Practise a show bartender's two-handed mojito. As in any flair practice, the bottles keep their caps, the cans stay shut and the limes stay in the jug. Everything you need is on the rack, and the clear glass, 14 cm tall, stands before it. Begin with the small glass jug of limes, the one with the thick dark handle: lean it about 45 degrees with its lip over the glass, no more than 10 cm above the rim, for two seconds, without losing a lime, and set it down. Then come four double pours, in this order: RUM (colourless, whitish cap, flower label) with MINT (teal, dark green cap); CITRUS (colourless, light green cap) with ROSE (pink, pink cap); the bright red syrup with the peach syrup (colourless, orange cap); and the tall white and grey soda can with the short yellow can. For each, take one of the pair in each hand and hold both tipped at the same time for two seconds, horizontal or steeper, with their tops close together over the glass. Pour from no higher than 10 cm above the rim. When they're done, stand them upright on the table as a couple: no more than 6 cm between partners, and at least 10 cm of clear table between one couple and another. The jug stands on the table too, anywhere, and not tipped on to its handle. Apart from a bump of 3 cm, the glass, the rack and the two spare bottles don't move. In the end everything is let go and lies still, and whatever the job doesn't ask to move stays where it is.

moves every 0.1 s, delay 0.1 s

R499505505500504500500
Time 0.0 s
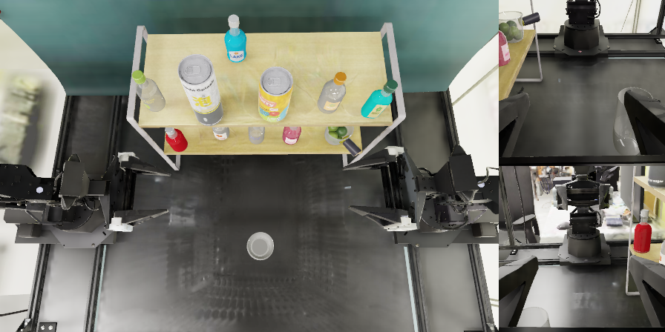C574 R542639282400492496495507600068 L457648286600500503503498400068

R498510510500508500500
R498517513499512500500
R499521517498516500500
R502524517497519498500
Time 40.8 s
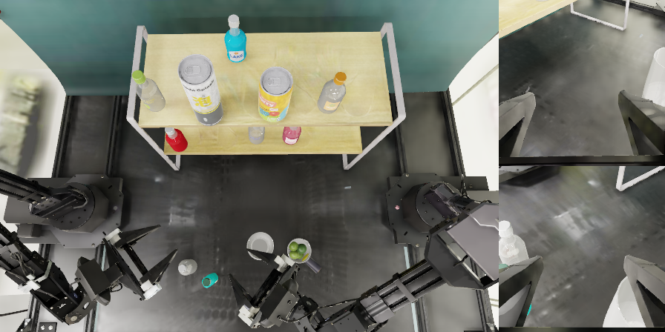C574 R490678249425538554560504580060 L451666267575512566566500425059

R517492527501505502500 L500477521499496500500
R520494529502505502500 L500474523499495501500
R522492535502505502500 L500468528499494501500
R516494527502504501500 L501475520499495500500
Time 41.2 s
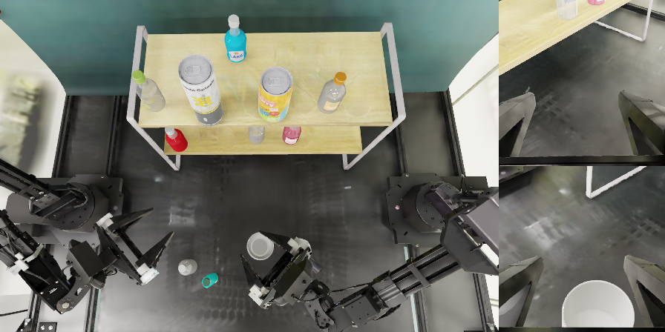C574 R496675260428536559565504576060 L450658275570513570570501429059

R516495527502505501500 L501473519498495500500
R519496529502505502500 L501470520498495500500
R522495535502506502500 L501466524498494500500
R516496528501505501500 L502474517498496500500
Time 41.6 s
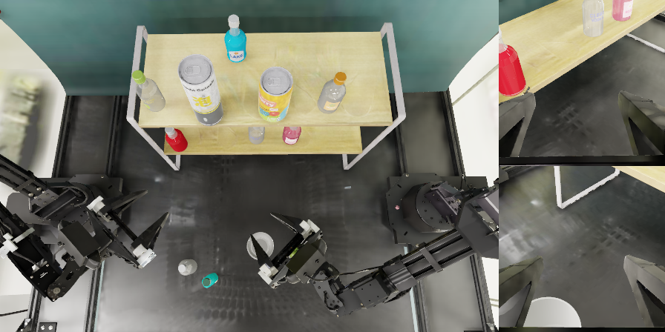C574 R502673270431534564569504572060 L449649283565516574575502434059

R516497527502505501500 L502473518498495499500
R519498529503505501500 L502469520498494500500
R518498529502506501500 L502470521498493500500
R519498531503507501500 L502469522498492500500
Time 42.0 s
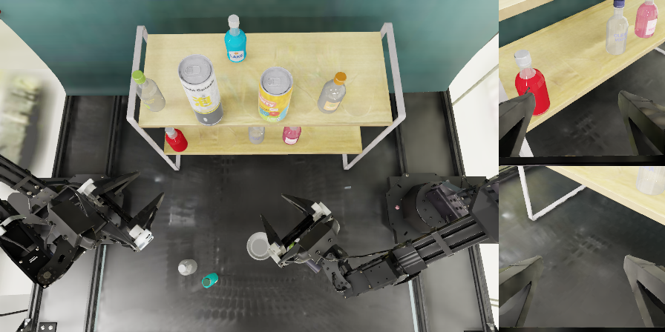C574 R508670280435532569574505567060 L447641291559518579580503440059

R520499534503508501500 L502467523498492500500
R515500524503506501500 L502475517498494500500
R514500523503506501500 L502475516498493500500
R516500524504507501500 L502473517498492500500
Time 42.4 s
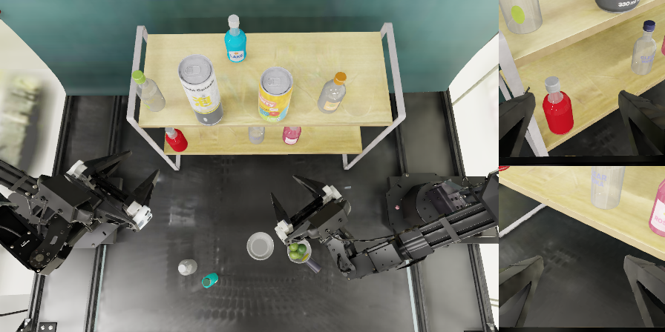C574 R514669291441529575579505561060 L446633298551521584585504448059

R517499527504509501500 L502471521498491500500
R516499528504510501500 L502473520498491499500
R514500524504509501500 L502477518498492499500
R513501521503509500500 L503480517498492499500
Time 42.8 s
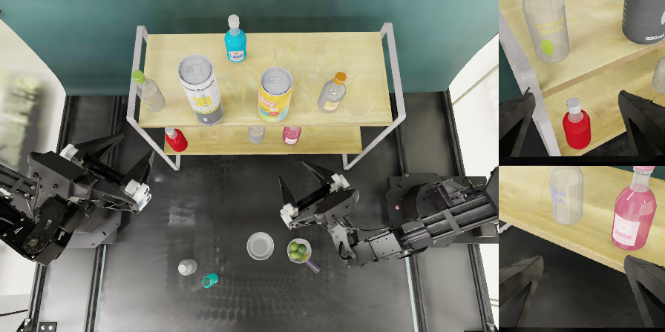C574 R519667300448525582585505552060 L445625305541524588590504457059

R508502513502506500500 L504485511498495499500
R507502511502505500500 L505489509499496499500
R507502511502505500500 L505490510499497499500
R506503510502504499500 L505490509499497499500
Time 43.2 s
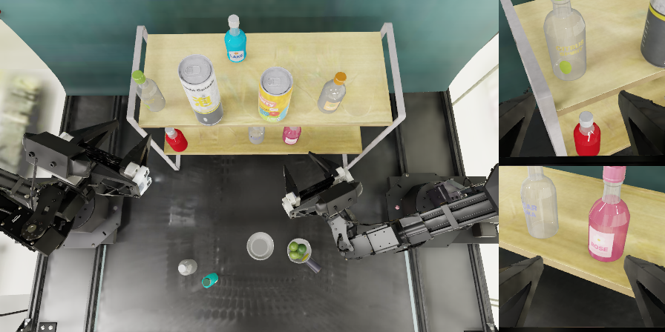C574 R521666305454522586589505546060 L444622310534526590593503464059

R506503509502504499500 L506491508499498499500
R505503507502504499500 L506491507499498499500
R505503508502504499500 L506491507499498498500
R504505506502503499500 L506493504
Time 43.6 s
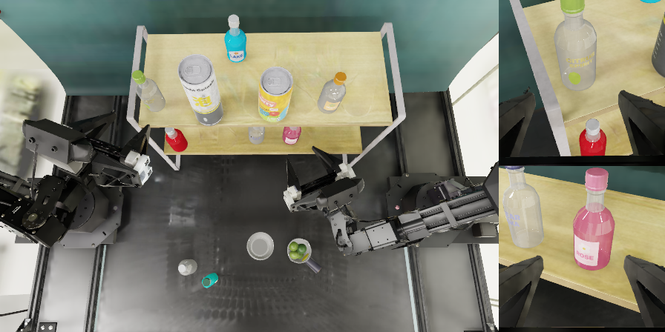C574 R523665308458521588591504542061 L443621313530529591595502468059

R503505506501503499500 L506492504
R504505506502503499500 L506492505500499499500
R503505505502502499500 L506492505
R502505503 L506493504
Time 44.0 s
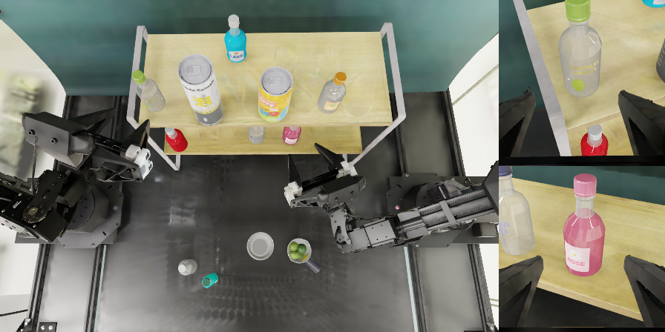C574 R524665310461520590592505539061 L443620315528529591595502470059

R501506502 L506494501
R500506501 L506494500
R500506501 L506495500
R500506501 L506495500
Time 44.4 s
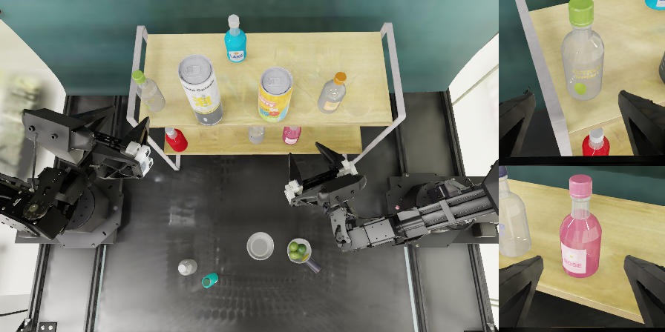C574 R524665310461519590592505538061 L443619315528530591595502470059

R500506500 L504496500
R499503500 L502497500
L501498500
hold
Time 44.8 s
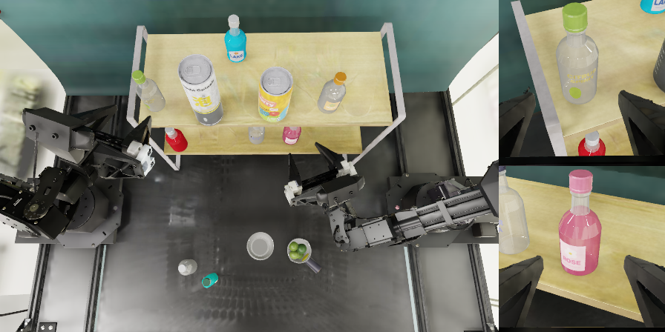C574 R524666311462519590592504538061 L444618315529529591595501470059

hold
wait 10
R498502505 L502502505
R496502511 L504504511
R493504517 L505507516
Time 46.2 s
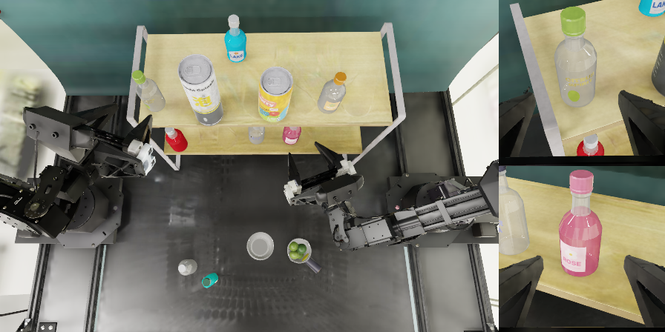C574 R524666312462519590592503538061 L445618316529528591595500470059

R491506520 L505510518
R491506521 L505513518
R491504518 L504513517
R492501511 L502510511
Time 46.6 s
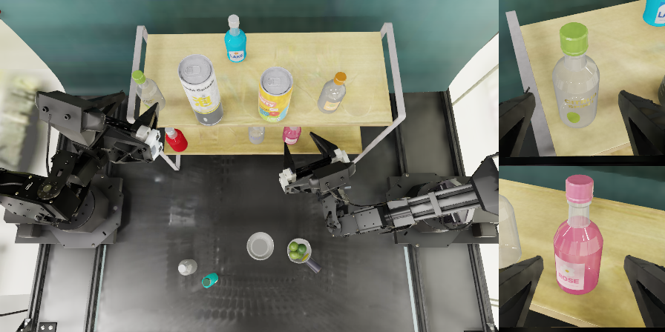C574 R522668319462519591593502538061 L447620323529528592595500470059

R493502509 L502509509
R492501509 L503510508
R493500508 L502509508
R494499508 L502510507
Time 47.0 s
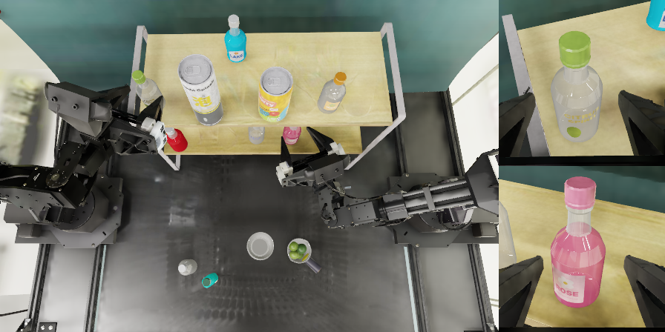C574 R520670322462519591592502538061 L448621326529528592595499470059

R493499507 L502510506
R493499507 L502509506
R494499507 L502509506
R494499507 L502509506
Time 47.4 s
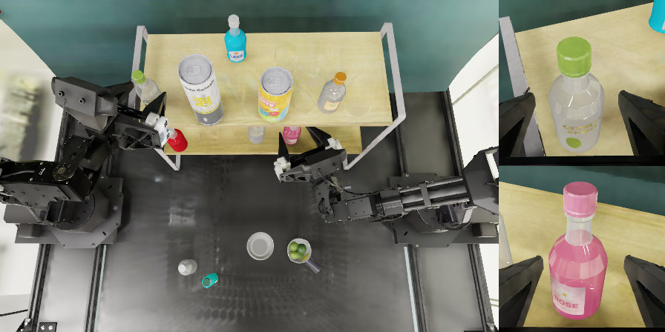C574 R519670325462519591592502538061 L449622329529528592595500470059

R495498504 L501509504
R496498502 L500508501
R495497500 L499506500
R496497500 L499506499
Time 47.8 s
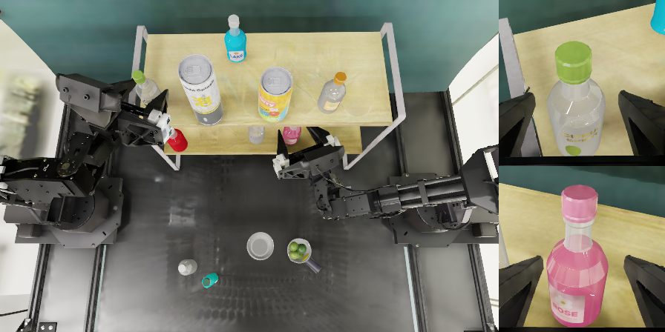C574 R519671327462519591592502538061 L449623330529528592595500470059

R497498500 L499506499
R497498500 L499506499
L499505499
L500502499
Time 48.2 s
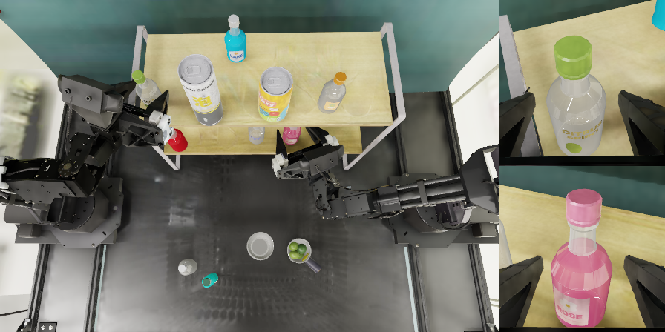C574 R518670327462519590592503538061 L449624330529528591595501470059

hold
hold
hold
R500500500500500500460 L499500500500500500460
R501500499500500500460 L500500501500500500460
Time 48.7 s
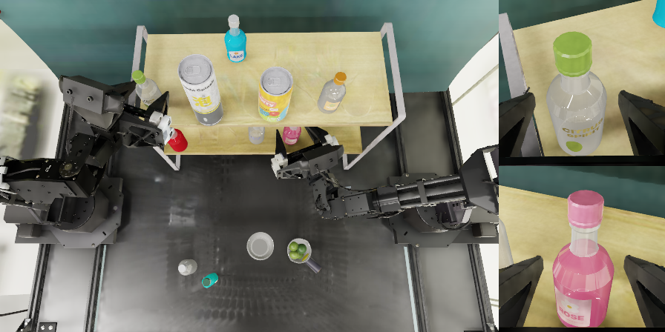C574 R518670327462519590592503538054 L449624330529529591595501470053

R500500499500500500460 L500500500500500500460
R500500499500500500463 L500500500500500500467
R500500500500500500463 L500500500500500499467
R500500500500500500464 L500500500500500500467
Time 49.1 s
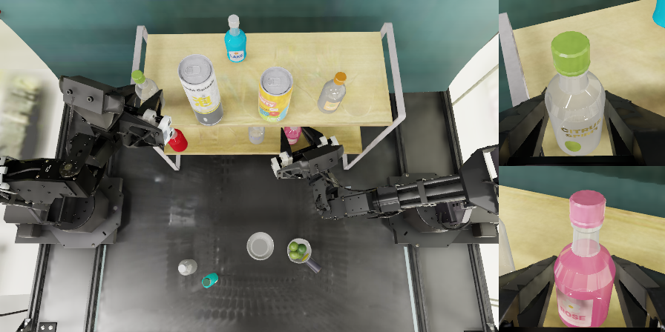C574 R518670327462519590592503538037 L449624330529529591595501470035

R501496499 L499496499
R501494498 L499494498
R503490492 L497488493
R505486487 L496484488
R504485482501498497490 L507481481502503501490
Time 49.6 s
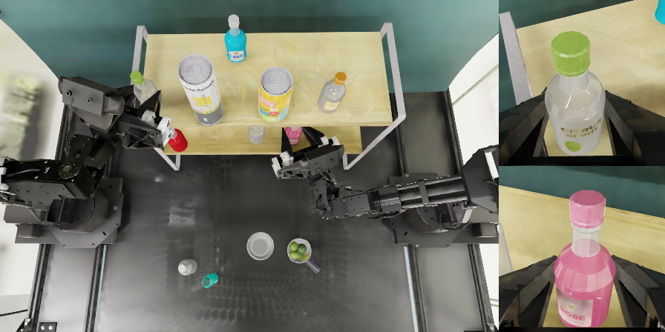C574 R519669326463520591593503537037 L449624329528529592595503470035

R503487480503497494490 L516481478504505503490
R501490479504496491490 L523485473507507507490
R501492478505495489490 L524487469509509510490
R500494477506493486490 L524492467511510512490
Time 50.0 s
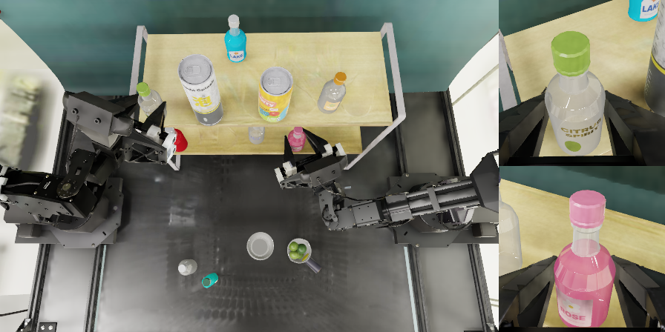C574 R519666320462520590591493540037 L454620321531527591593512465035

R499494477507493485490 L525496466511511512490
R501496484505495490490 L517496477508507507490
R501498485506495489490 L516501478507506507490
R500499483507494486490 L517505477509507510490
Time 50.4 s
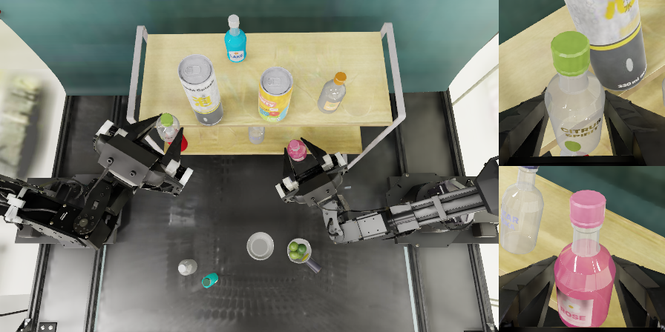C574 R519665313458519589586476546037 L462621311538523590585531456035

R501500484506495488490 L515505480507506508490
R500501482506495488490 L516508479508506508490
R500503482507494485490 L518512478509506509490
R499504484507495487490 L515511481508506508490
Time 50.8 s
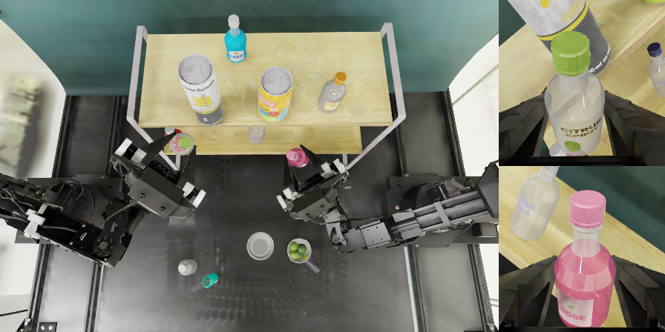C574 R519665308456519588578460548037 L469625304542520589576546454035

R498504483507495487490 L515515479508506509490
R499505482508494485490 L516519481509506510490
R498504483507495487490 L514518482508506509490
R498504482507495487490 L514520482509506510490
